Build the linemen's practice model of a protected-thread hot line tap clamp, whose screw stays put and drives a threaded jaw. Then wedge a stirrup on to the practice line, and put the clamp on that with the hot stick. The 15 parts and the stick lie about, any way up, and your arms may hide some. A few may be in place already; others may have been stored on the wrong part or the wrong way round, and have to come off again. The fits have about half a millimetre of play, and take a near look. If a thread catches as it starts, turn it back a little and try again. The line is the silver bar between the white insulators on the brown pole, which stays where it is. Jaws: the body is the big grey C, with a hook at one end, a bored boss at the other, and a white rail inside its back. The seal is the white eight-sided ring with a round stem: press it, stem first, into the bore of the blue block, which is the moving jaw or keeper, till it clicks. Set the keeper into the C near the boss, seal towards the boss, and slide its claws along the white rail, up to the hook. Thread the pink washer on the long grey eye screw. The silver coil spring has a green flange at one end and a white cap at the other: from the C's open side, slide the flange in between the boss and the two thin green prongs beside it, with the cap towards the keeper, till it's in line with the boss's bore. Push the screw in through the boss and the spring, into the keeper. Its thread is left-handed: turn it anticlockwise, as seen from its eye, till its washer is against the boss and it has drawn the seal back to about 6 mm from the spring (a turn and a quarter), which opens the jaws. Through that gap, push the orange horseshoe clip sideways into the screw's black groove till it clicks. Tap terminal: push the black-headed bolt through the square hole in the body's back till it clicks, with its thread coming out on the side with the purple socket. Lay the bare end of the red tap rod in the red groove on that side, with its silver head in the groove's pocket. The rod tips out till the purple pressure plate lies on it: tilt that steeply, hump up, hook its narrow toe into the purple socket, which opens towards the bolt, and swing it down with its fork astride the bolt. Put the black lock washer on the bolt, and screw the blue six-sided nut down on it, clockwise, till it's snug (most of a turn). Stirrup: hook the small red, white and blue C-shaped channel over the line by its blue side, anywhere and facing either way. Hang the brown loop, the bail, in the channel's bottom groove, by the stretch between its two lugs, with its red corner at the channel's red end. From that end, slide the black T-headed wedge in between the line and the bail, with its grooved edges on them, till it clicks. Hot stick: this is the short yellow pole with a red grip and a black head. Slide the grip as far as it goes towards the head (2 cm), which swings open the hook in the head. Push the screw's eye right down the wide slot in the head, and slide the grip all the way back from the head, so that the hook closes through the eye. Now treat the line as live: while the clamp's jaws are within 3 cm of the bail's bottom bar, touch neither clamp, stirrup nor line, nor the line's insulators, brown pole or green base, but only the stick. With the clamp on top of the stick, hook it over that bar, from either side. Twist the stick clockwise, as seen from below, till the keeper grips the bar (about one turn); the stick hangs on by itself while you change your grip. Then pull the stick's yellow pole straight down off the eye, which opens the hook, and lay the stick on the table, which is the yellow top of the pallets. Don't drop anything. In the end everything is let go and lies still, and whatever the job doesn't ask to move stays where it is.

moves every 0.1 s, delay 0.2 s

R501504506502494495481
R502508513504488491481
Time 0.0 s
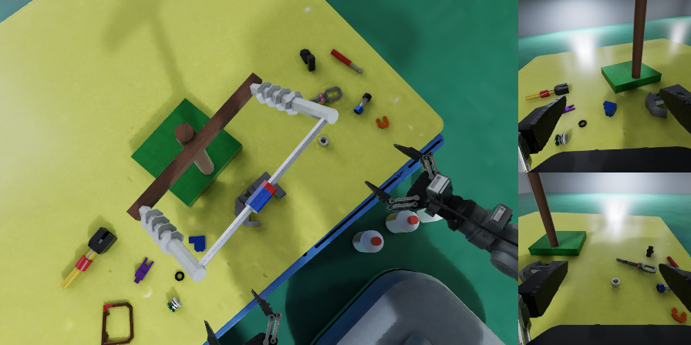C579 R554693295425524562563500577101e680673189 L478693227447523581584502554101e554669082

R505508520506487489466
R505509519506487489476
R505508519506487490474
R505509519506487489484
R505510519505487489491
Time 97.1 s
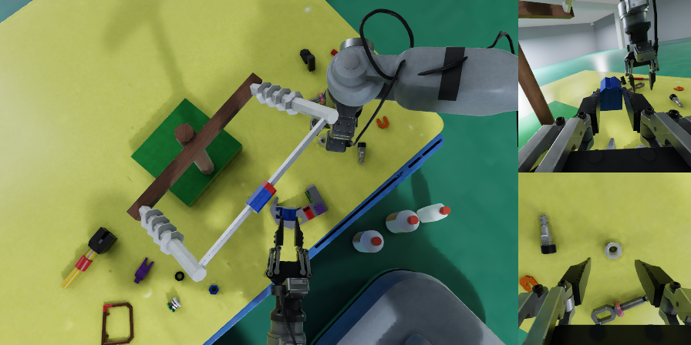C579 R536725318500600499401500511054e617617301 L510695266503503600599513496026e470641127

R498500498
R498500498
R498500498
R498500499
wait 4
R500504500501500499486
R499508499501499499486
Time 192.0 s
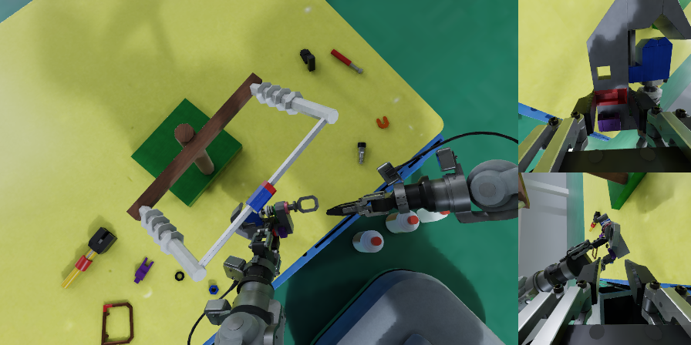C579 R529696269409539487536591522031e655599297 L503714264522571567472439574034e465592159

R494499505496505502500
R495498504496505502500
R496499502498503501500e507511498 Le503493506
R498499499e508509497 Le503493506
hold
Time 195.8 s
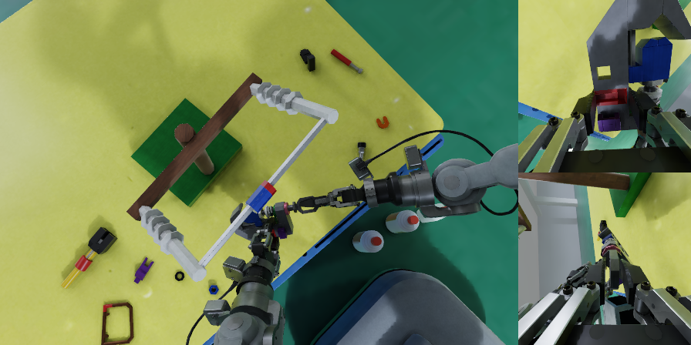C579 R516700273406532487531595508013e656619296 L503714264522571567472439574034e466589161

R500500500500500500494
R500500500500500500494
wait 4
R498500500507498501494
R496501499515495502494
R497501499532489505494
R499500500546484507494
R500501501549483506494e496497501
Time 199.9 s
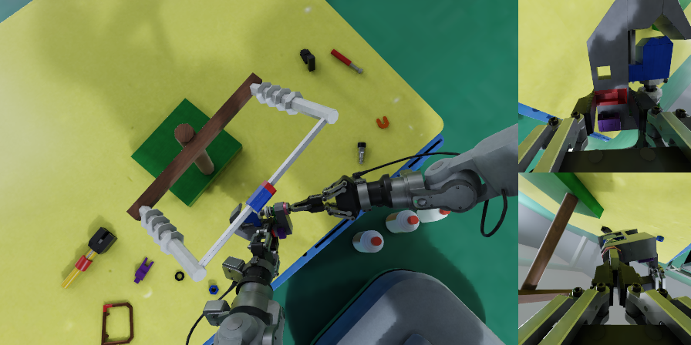C579 R513702272406532488527548417008e637606301 L503714264521571567472439574034e466589161

Re502502500
Re503502500
hold
hold
hold
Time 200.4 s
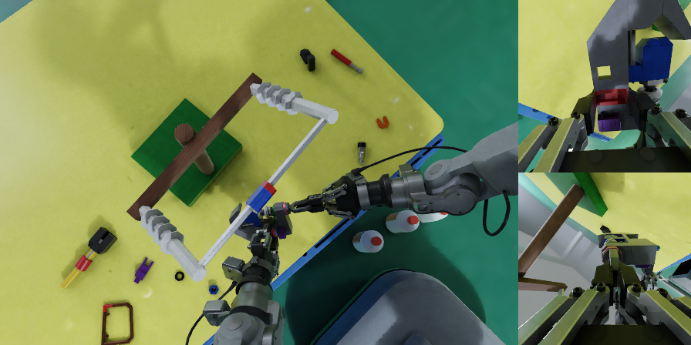C579 R513702272406532487530559425008e636605301 L503714264521571567472439574034e466589161

R500499501501500501540
R500499501501500501540
R500501501500500500531
R501501500500500500513 L497500501
L497500501
L497500500
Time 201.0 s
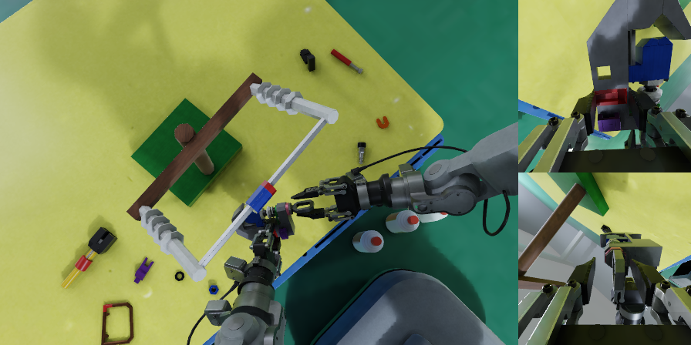C579 R512701272406531488530560425044e636606301 L504714264522571567472439574034e466589161

L497500500
L498500501
L498500501
L497500500
L497500500
L498500500
L498500500
L497500501
L497500501
L498500500
L498500500
L498500500
L498500500
L498500500
hold
R500500500478507497500
R500500500457514494500
R498497501453516494500
R497496500453516494500e527518496
R497496500453516495500e530523494
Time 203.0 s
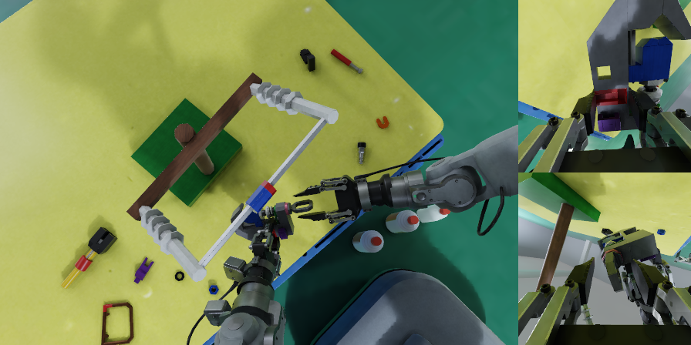C579 R513703272406533488520521404046e639607301 L504714264522571567472439574034e466589161

R498496501452517495500
R498497501452517494500
R498497502453517494500
R498497502453516495500
R498498502453516495500e515518494
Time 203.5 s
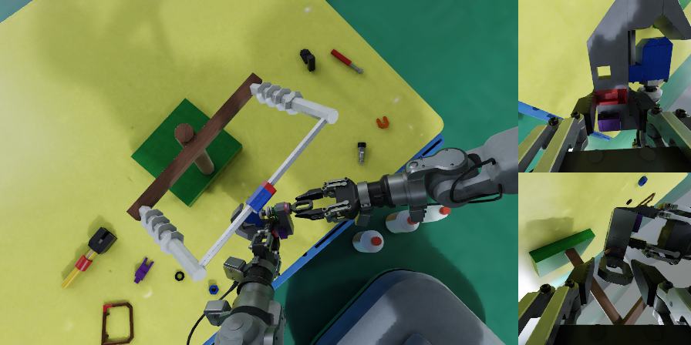C579 R513702271406533488487435425046e650615298 L503714264522571567472439574034e466589161

R498498503453517494500e514518493
R498497502452517494500
R498497502453516495500
R498499503453517494500
R499500503452517494500
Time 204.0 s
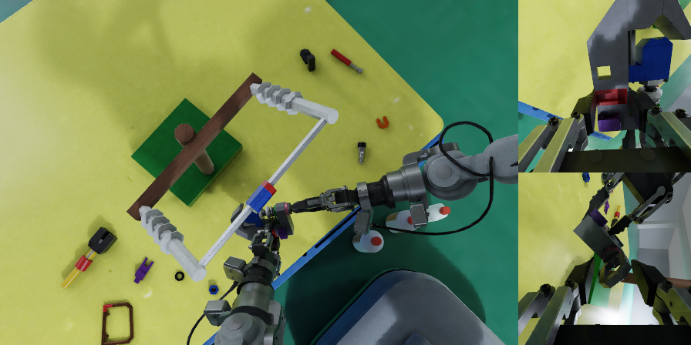C579 R513702271406532487466407512046e655622296 L503714264522571567472439574034e466589161

R499498502453516494500e509514494
R500500503474509497500e507510495
R498497503495503501500
R498498502
hold
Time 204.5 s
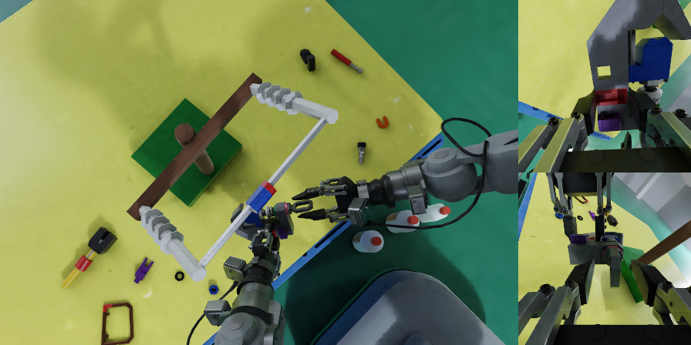C579 R513702272406532487470441575046e658627294 L503714264522571567472439574034e466589161

R499498500
hold
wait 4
R499499500500500500460
R499499500500500500460
R499499500500500500466
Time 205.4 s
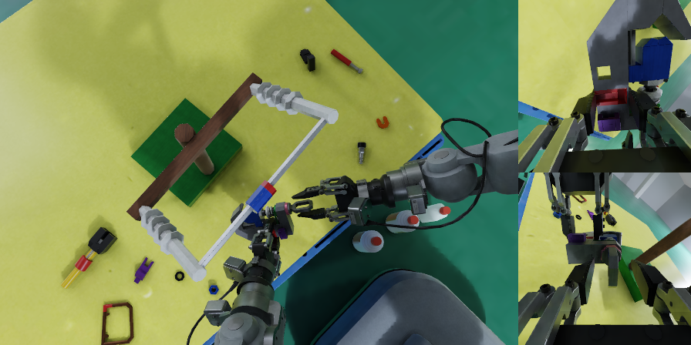C579 R513702272406532488470441575040e658627294 L503714264522571567472439574034e466589161

R499499500500500500485
R499499501500500500494
R499499501500500500494
R499499501500500500494
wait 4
R500499501522492503494
R500499501544485506494
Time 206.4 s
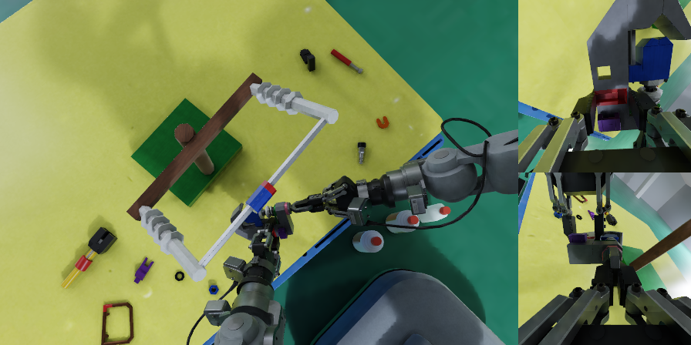C579 R513702272406532487470441575008e658626294 L503714264522571567472439574034e466589161

R500499501549484507494
R500500500549483507494
R500500500550483507494e501499500
R500500500550483507494e501501499
R500500500545485506494
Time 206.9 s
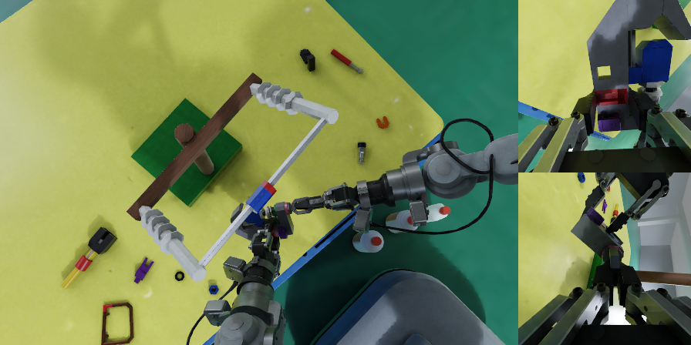C579 R513702272406532487468405498008e657624295 L503714264522571567472439574034e466589161

R501500500543486506494
R501501500524492503494
R501501500504499500494
hold
hold
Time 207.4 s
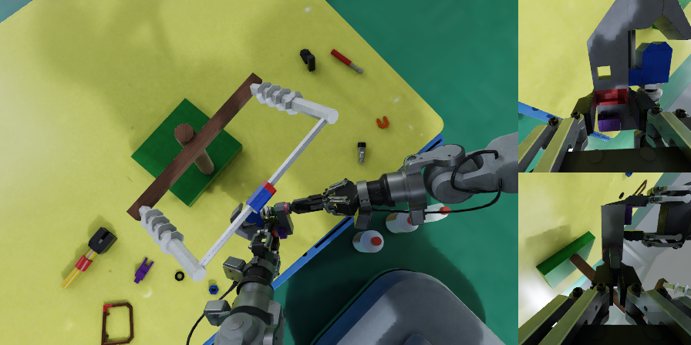C579 R513701272406532487484427434008e656623295 L503714264522571567472439574034e466589161

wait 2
R500501500500500500521
R500501500500500500521
R501501500500500500517
R501502500500500500506
R501502499
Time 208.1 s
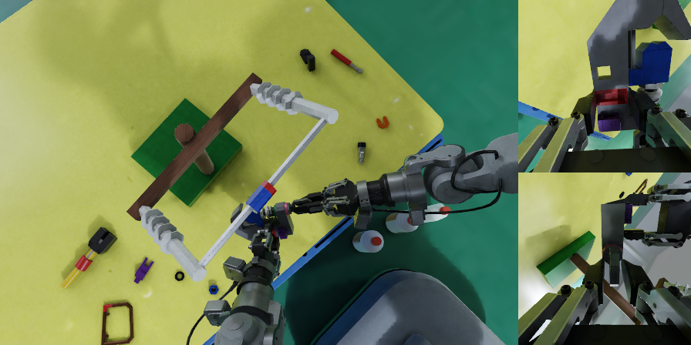C579 R513701272406532488484427434024e656623295 L503714264522571567472439574034e466589161

R501502499
R501502499
R501502499
R501502499
R501502499
R501502499
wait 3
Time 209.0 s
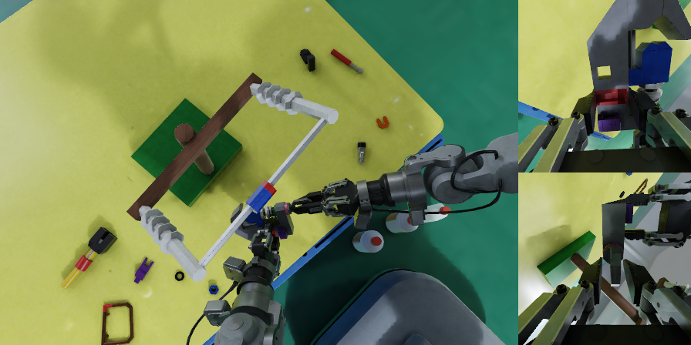C579 R513702272406532488484426434027e657622295 L503714264522571567472439574034e466589161

hold
R514495502
R528491504
R522493504
R520498507502503496514
R526500513504506493514
R524500513504507494510
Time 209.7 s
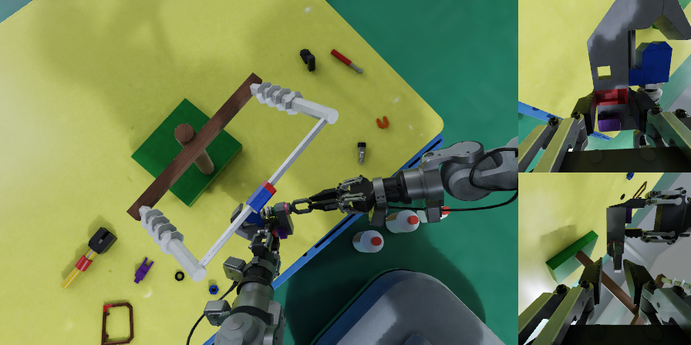C579 R521700274406534489482427434029e665619292 L503714264522571567472439574034e466589161

R521503512504507494520
R524507517505509492518
R520505515504507493512
R519505513504507493500
R523509519506509491500
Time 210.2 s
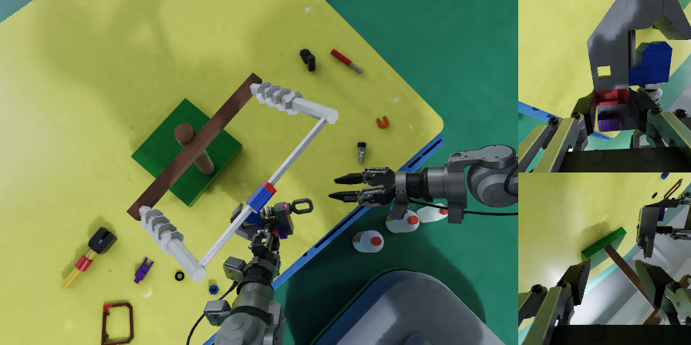C579 R534704283412547505463437432056e674615287 L503714264522571567472439574034e466589161

R518507514504507493500
R517506515504507494500
R523509520505509492500e509502493
R519508515504507493500e508503494
R518507515504507493500
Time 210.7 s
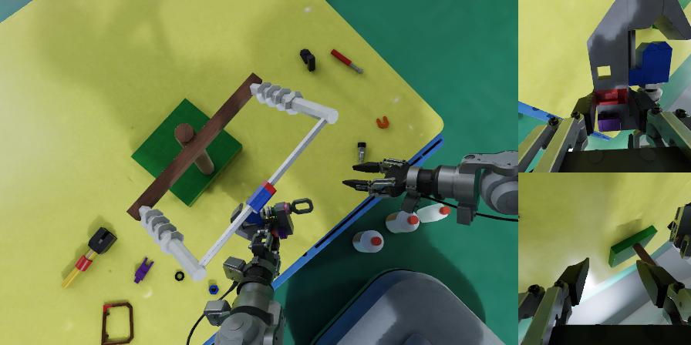C579 R545709292421558522445450434058e679614285 L503714264522571567472439574034e466589161

R522510519505509491500
R518507516504508493500
R518507514504507494500
R522510518506508492500
R518510514504507493500
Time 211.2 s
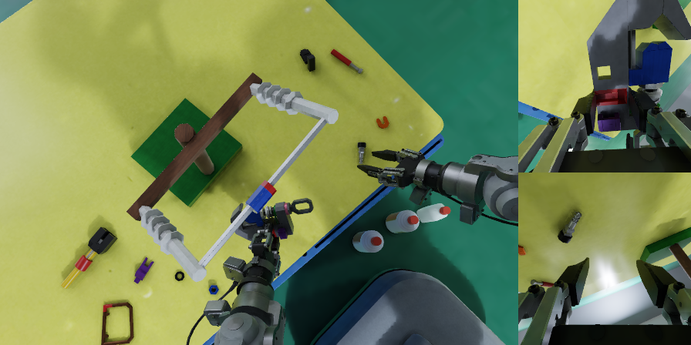C579 R556714301435566538429464440058e680614284 L503714264522571567472439574034e466589161

R517509513504507493500
R523512519505509491500
R518510515504507492500
R518510516504507493500
R519510517505508493500
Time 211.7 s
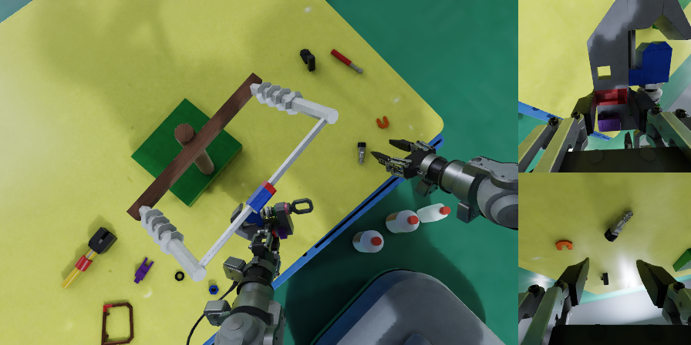C579 R567720310452570552416481448058e677616286 L503714264522571567472439574034e466589161

R519511516504507492500
R509506508502504496500e497508501
R505506509501503498500e498508500
R505508510501503497500
R504507511502503497500
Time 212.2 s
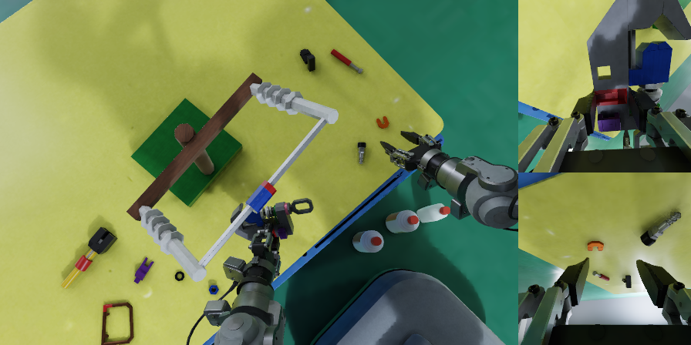C579 R575724317465571561410493457058e673619288 L503714264522571567472439574034e466589161

R503505508502502498500
R503504508
R503504507501502499500
R503505506
R502505505500502498500
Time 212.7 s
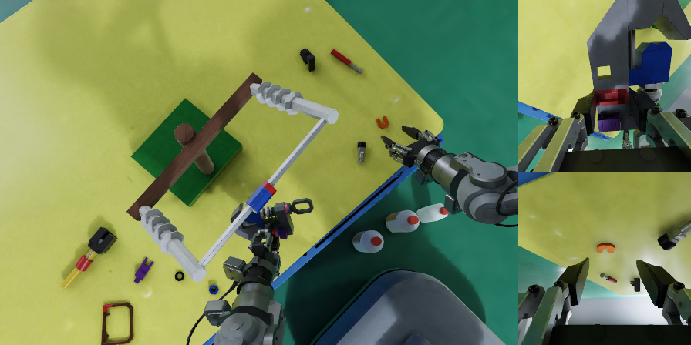C579 R577727321470571564408498460058e671621289 L503714264522571567472439574034e466589161

R504505505
R501502503
hold
hold
hold
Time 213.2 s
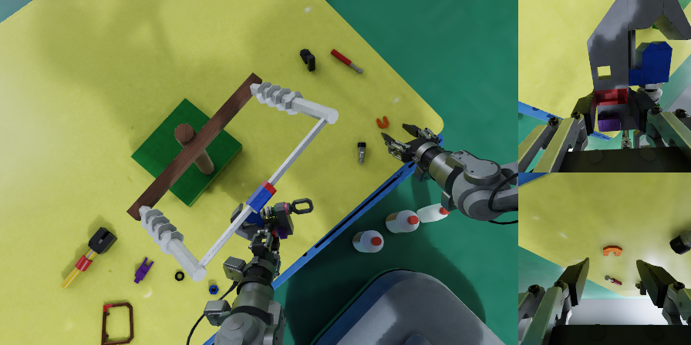C579 R578729323473571565408500462058e669622290 L503714264522571567472439574034e466589161

R497502504501504500486
R495505507501507500486
R493507507500504500490
R496507509
R498504506
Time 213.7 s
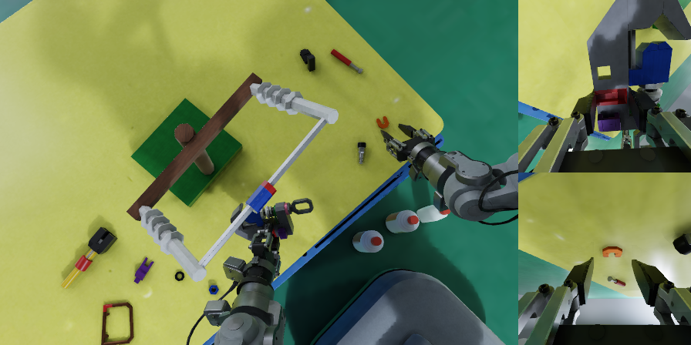C579 R577730325477571566406500467046e665624291 L503714264522571567472439574034e466589161

R498503505
R497505504
R498505505
R498505505
R498505506
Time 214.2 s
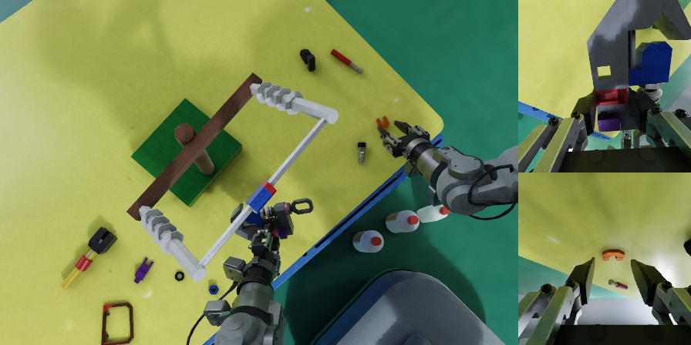C579 R576733328477571567405500468045e663625292 L503714264522571567472439574034e466589161

R497504505
R498502503
hold
hold
hold
